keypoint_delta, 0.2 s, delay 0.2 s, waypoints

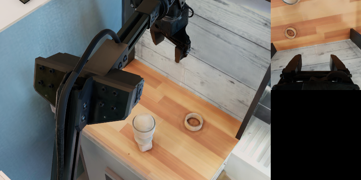R 69 476 482, 11 99 14, -65 -4 76, 56. Camera 659, 0 79 62, 100 0 0

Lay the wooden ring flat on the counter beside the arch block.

R531529484491502489482505481
